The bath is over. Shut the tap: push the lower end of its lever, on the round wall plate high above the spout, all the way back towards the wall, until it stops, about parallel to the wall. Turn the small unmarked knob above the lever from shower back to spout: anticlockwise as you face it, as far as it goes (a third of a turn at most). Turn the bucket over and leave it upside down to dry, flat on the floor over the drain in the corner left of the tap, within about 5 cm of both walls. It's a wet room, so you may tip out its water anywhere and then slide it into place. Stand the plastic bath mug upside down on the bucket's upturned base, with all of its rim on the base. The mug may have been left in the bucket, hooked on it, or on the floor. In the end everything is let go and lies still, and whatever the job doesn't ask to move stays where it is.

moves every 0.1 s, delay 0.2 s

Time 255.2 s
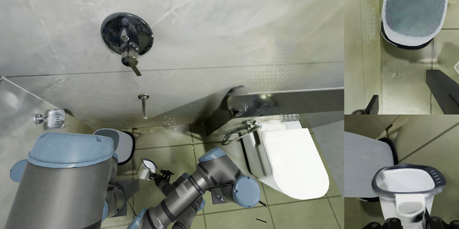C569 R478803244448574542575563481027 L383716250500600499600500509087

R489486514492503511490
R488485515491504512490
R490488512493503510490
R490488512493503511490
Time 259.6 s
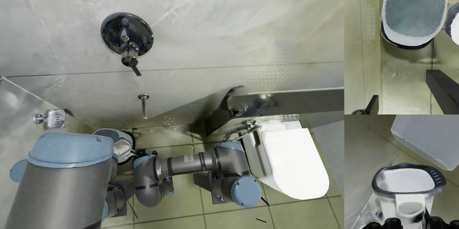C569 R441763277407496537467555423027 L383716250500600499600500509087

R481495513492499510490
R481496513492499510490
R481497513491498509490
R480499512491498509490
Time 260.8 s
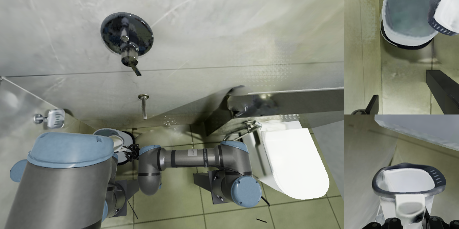C569 R427762285407483534463530412026 L383716250500600499600500509087

R479506510493495505490
R479506510492495505490
R482505509493495504490
R482506509493495504490
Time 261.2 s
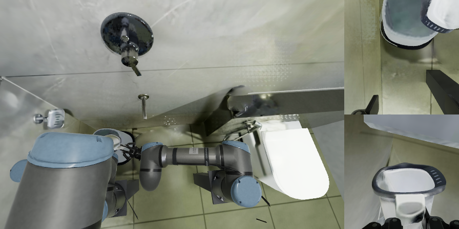C569 R422763287407481531465523409026 L383716250500600499600500509087

R482506509493495504490
R481507509493495504490
R480507510493495504490
R480507510493494504490
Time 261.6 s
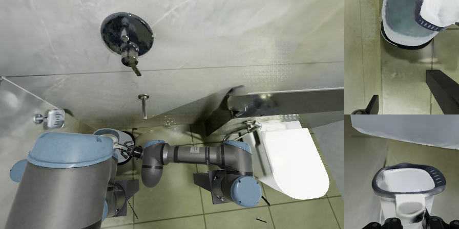C569 R417764289406479528469516406026 L383716250500600499600500509087

R480507509494495504490
R482506509494495503490
R486505507495496503490
R489507506496497502490
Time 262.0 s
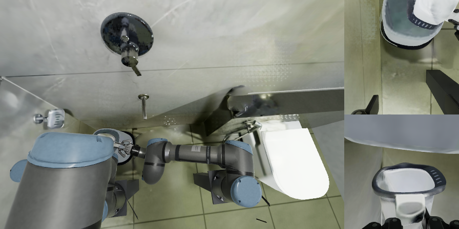C569 R412766291406478525473510404026 L383716250500600499600500509087

R491508505497497502490
R493510504497498501490
R494510504498498501490
R494510504498498501490
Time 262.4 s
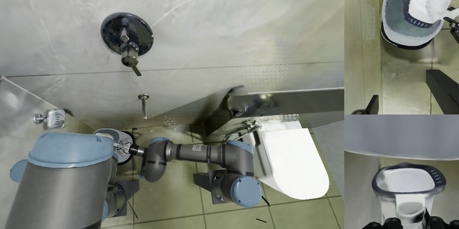C569 R409767292406477523475506403026 L383716250500600499600500509087

R495510503
R495509503498499501490
R496508503
R496507503498499501490
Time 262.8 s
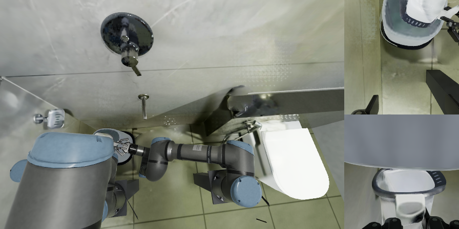C569 R408770293405476522477504403026 L383716250500600499600500509087

R497507503
R497506502
R498506502
R498505502499499501490
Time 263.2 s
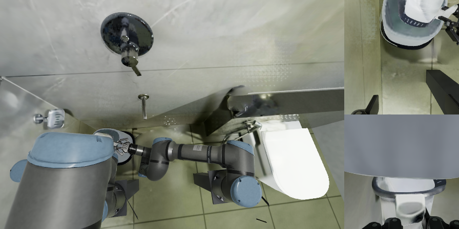C569 R407771294405476521477503403026 L383716250500600499600500509087

R498505502
R498505502
R499504502
R499504502
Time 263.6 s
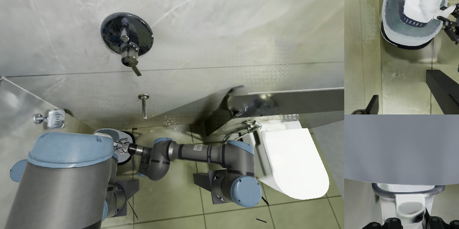C569 R406772294405475521478502402026 L383716250500600499600500509087

R499504502499500500490
R499504502
R499504502499499500490
R498504502
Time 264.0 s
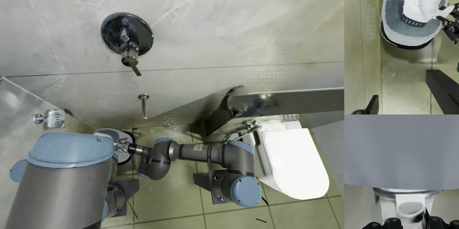C569 R406773294405475521478501402026 L383716250500600499600500509087

R498504502
R499504502499499501490
R499503502
R500503501
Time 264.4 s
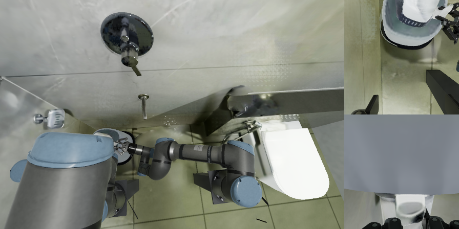C569 R405774294405475520479501402026 L383716250500600499600500509087

R500502501
hold
hold
hold
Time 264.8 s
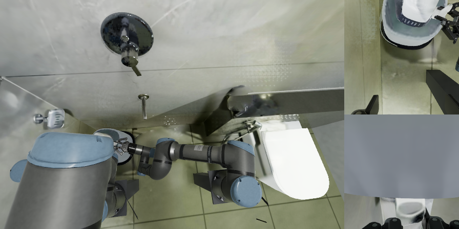C569 R405774294405474520480500402026 L383716250500600499600500509087

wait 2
R501502501
R501504500
R501505500
R500506500
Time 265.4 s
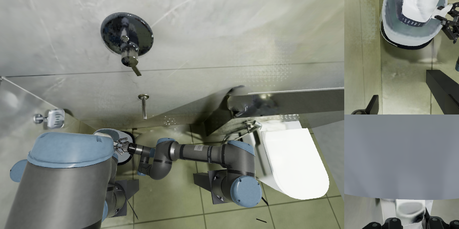C569 R405775295405474520480500402026 L383716250500600499600500509087

R500506500500501499490
R500506500
R500505500
R500505500
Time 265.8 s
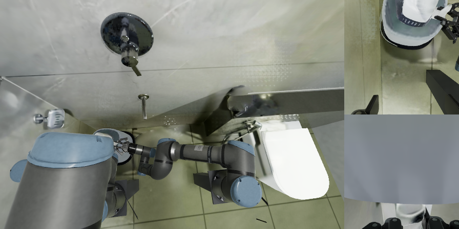C569 R405776295405475520479500402026 L383716250500600499600500509087

R500504500
R500504500
R500503500
R500503500
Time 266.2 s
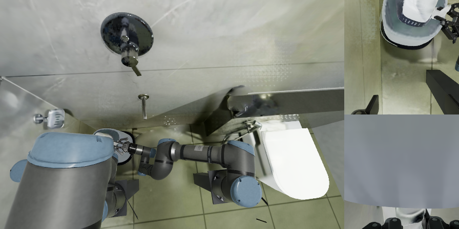C569 R405777295405475521479500402026 L383716250500600499600500509087

R500503500
R500503500
R500504500
R500504500
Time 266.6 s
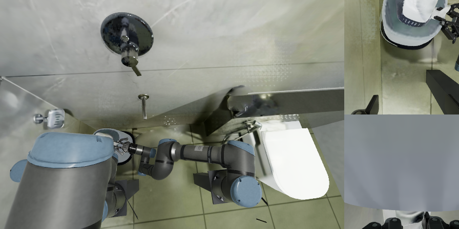C569 R405778295405475521479500402026 L383716250500600499600500509087

R500504500
R500504500
R500503500
hold
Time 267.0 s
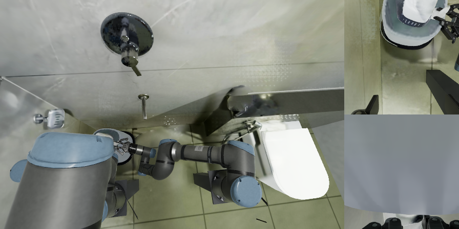C569 R405779295405475521479500402026 L383716250500600499600500509087

hold
hold
R500499500500501500539
R500499500500501500539
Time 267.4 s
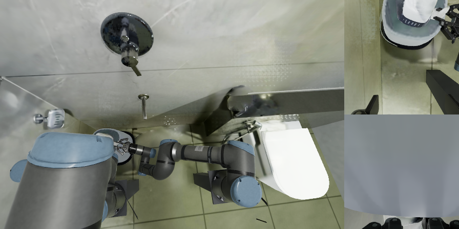C569 R405780295405475521479500402026 L383716250500600499600500509087

R500499500500501500539
R499499499500500500539
R499498499500500500534
R499498499500500501516
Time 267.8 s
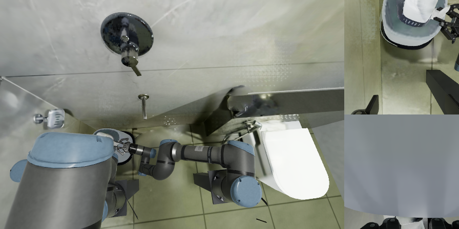C569 R406780295405476521478500402049 L383716250500600499600500509087

R499498499
R498497499
R499499500
hold
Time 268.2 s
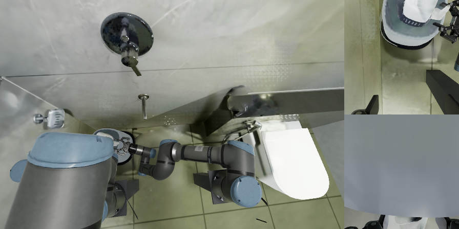C569 R405780295406475521478500402065 L383716250500600499600500509087

hold
hold
hold
hold
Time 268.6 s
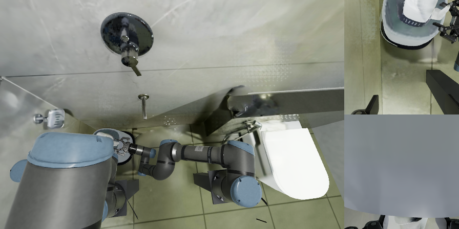C569 R405780295406475521478500402065 L383716250500600499600500509087

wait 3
R506499498
R512499497
R517497496
R519496495
R521496495
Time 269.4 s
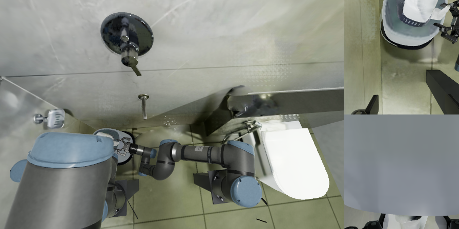C569 R407780295406475521478500402065 L383716250500600499600500509087

R522495495
R518496496
R518496496
R518496496
